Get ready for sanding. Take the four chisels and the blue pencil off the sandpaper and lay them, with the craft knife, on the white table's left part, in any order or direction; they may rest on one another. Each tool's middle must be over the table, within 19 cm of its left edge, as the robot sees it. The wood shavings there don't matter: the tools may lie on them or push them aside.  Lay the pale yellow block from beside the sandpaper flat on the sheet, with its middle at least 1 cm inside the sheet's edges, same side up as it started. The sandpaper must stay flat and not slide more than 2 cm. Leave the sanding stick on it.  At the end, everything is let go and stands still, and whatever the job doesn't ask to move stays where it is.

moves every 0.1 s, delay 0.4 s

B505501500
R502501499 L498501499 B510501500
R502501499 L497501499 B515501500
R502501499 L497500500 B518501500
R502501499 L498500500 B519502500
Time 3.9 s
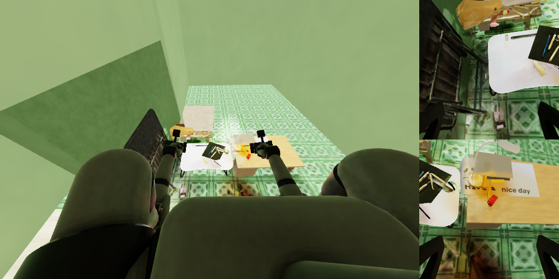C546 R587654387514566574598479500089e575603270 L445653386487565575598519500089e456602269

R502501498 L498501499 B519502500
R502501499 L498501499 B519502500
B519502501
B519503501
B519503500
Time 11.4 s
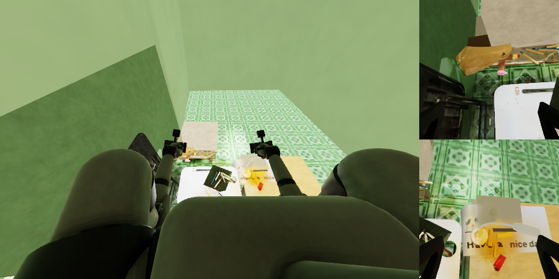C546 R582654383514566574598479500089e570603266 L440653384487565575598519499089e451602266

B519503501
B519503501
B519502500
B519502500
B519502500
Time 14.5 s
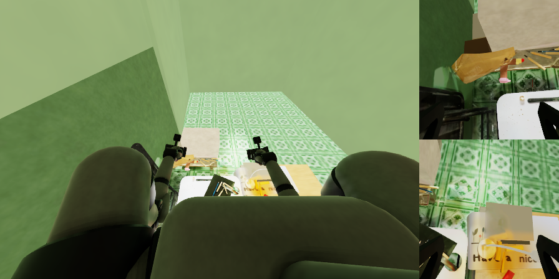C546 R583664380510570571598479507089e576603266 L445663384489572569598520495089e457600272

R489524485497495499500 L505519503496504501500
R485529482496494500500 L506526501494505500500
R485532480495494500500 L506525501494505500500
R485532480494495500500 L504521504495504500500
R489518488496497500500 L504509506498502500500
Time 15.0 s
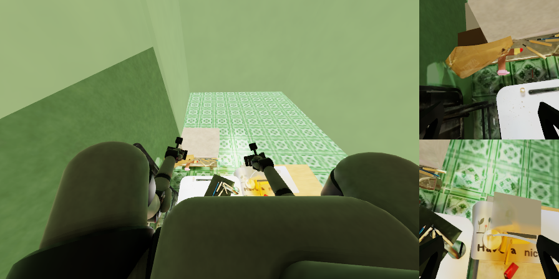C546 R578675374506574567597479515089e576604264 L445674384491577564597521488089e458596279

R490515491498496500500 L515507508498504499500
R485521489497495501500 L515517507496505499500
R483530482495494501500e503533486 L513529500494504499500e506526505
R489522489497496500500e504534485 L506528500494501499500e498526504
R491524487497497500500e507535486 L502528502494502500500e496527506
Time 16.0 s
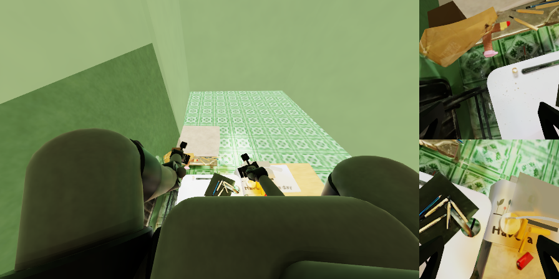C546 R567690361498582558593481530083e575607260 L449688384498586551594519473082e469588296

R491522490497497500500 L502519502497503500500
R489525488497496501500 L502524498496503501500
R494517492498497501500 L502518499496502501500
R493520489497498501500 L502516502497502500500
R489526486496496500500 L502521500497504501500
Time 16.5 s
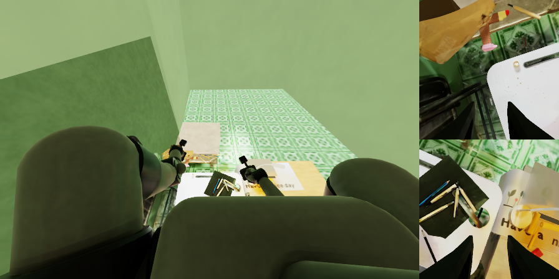C546 R559689352495585553592482536033e573607254 L444685384499589545593518468030e464586297

R490521489497497501500 L502518501497503501500
R490526486497497501500 L502524496496503500500
R494517492 L501516500496502500500
R494518490497497500500 L500515501497502501500e503520502
R489525487496496500500 L500520500497503502500e504526500
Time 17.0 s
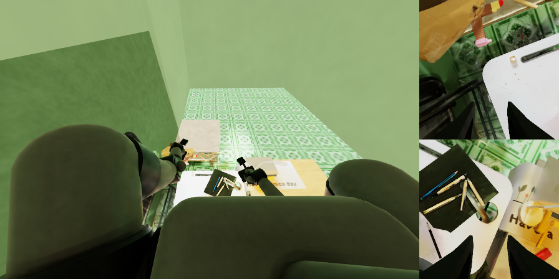C546 R556687346493587549589484542033e577605250 L447683381499592540592516464030e466582296

R491520490497497501500 L501517501497502500500
R490523489497496501500 L505526496496502499500
R494516493498497500500 L501519499497501500500
R493518491498498500500 L501517500497502501500
R491522490498497501500 L502520500497503501500
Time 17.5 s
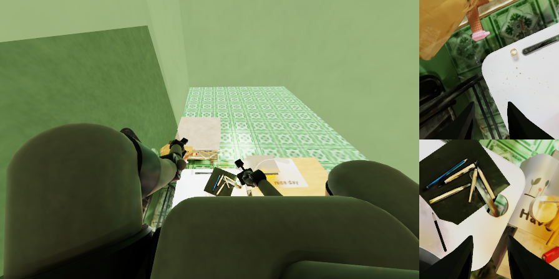C546 R552688343491589544588486546033e577606250 L446682382499594535590516459030e466583298

R492519491498497501500 L501516502497502501500
R491526485496496500500 L501523497496503501500
R493518491498498500500 L501517500497503500500
R493516493498498501500 L501514501497502500500
R492520492498497501500 L501519500497502501500e504523500
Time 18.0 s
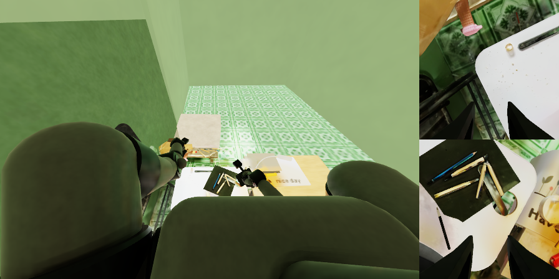C547 R548688337489590541585487551033e579608246 L445683377500595530590513458030e466584295

R493519491497497501500 L500515502497502501500e504522501
R490525488496496500500 L500522498497502501500
R494517493 L500519498497501500500
R495514494 L502515500
R494520492498498501500 L501518500498502501500
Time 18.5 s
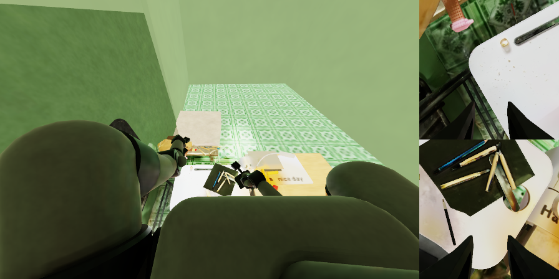C546 R551687332487592537583489554033e586607245 L452681378501597525588511453030e471582297

R494517492 L501514501497502501500
R491523488497496500500 L502522498496503500500
R493517493498497500500 L501517501497502500500
R495514494 L500513502
R494520493498498501500 L501517501498502501500
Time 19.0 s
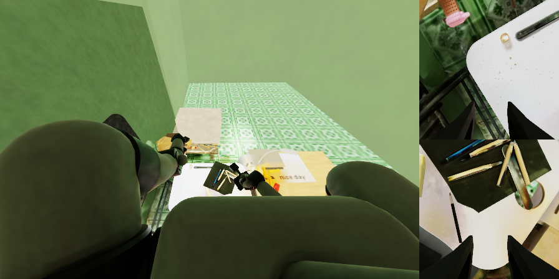C547 R542683330486593533581491558033e581605246 L445678378500598521587510452030e466580299

R494517493 L501514501497502501500
R492524488497497501500 L501522498497503501500
R493517494499497500500 L500516502498502501500
R495512494 L500512501e504516501
R495518494498498500500 L501516500498502501500e505521499
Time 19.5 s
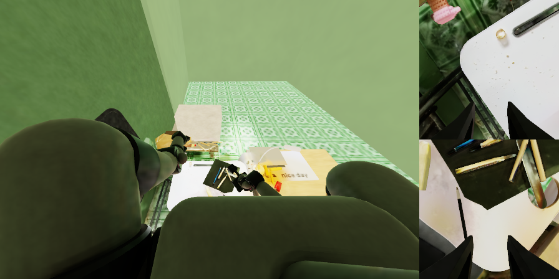C546 R541683325486594530579493560033e583606245 L448678378501599516586507449030e467580300

R496515495 L500514501497502501500
R492523491497497501500 L501525498495502501500
R490530490497496501500 L502531496497503501500
R492525490497497501500 L503524500497502499500
R495526490497497500500 L503525499497502499500
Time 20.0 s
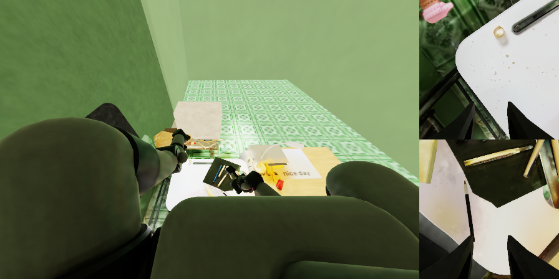C546 R541680324485595526577495564033e587604247 L450673379501599513584507447030e470577302

R495517496 L500517503498501501500
R493524492498498500500 L500522501497502501500e505527501
R493528492498497500500 L500526499498503501500
R494522493 L500521501497501501500
R499511498 L501514499
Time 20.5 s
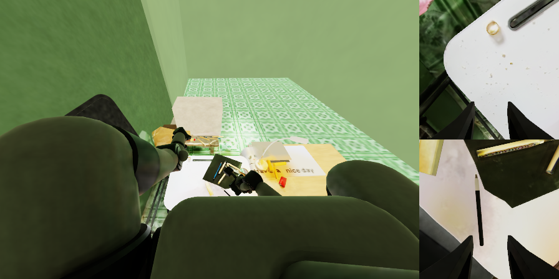C545 R536675323483596522575497567033e586601250 L449669382501600508582504443030e469574306

R498514499 L501515501498501500500
R496519496499499501500 L502516503
R495521494e505523505 L501518502498501500500
R497516495498498500500e505515505 L501515500
R500513501 L500513501
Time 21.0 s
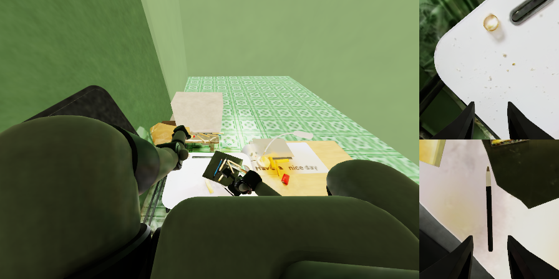C547 R539678317483597519571499570033e592605248 L453671376500600503582502443030e474578302

R500510502 L501511501
R498511499 L502511500
R498509498 L501509501499501500500
R498508499 L502508501
R497510499e503509504 L500510501
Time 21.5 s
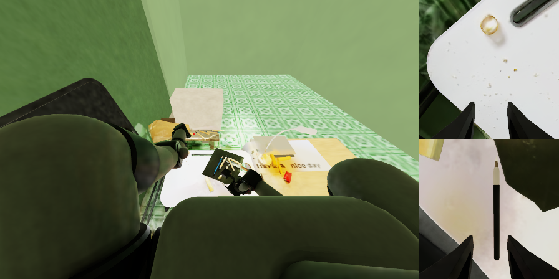C546 R534676314483597517571500571033e590603248 L450668377500600501581501442030e471575303

R498509499e503507505 L501509500
R500507500 L501507500
R502503502 L501502501
R501501502
R502501502
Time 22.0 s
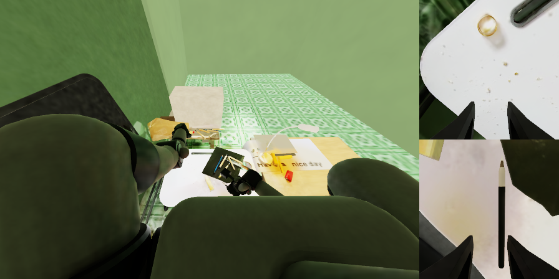C546 R530674315482597517571502570033e587602249 L448667378500600500580500440030e469575305

R502500502
R502501502
R501501502
hold
hold
hold
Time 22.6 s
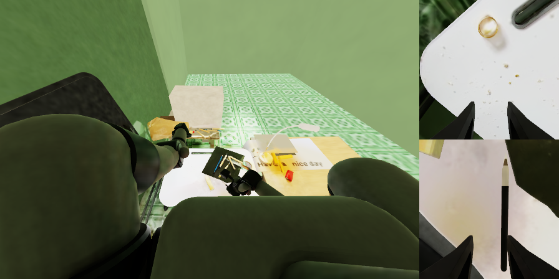C546 R530674314482597516571502570033e587602250 L448666379500600501580501440030e469574305

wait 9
L500502500
L500502500
hold
hold
hold
hold
R502502502
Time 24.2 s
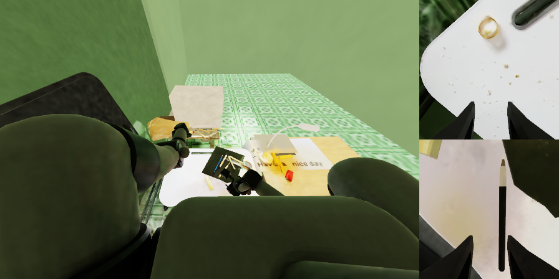C546 R531674315482597517571501570033e587602250 L448666379500600501580501440030e469574305

R504502504
R504502503
R505502503
R506503503498499501500
R505502503
R504504502
R501508499
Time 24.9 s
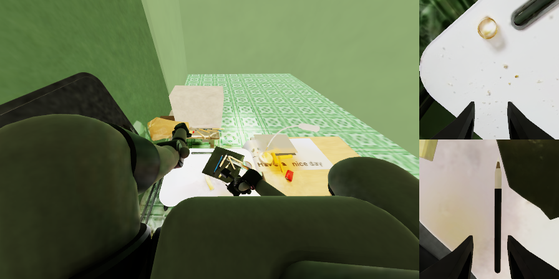C546 R531674316482597518571500571033e588601251 L449667379500600501580501440030e469574305

R500510497
R499509498
R498508498
R499509498
R499508499
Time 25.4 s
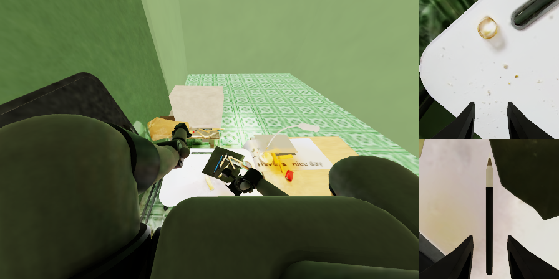C546 R534676317483597517570500571033e589600252 L449667379500600501580501440030e469574305

R498507499
R497507499
R497507499
R497507498e500500504
R497507498e500500504
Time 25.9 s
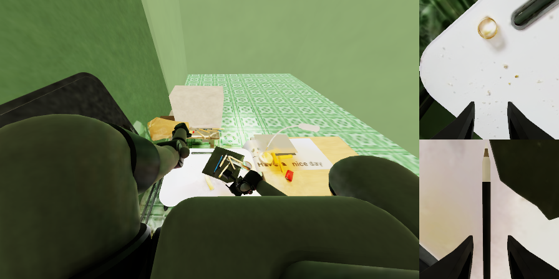C546 R535680317483597517570500571033e589600252 L449667379500600501580501440030e469574305

R498506499
R500500500
R500500500500500500500
R500500499
hold
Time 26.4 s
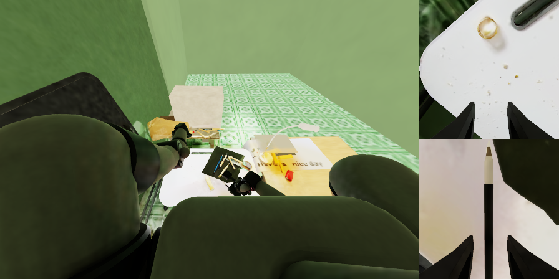C546 R534682317483597516570501571032e588600253 L449667379500600501580501440030e469574305

R499500499500500500468
R499499500500500500468
R498499499499500501482
R499500499499500501493
R499494499500500501493
R499487500500500500493
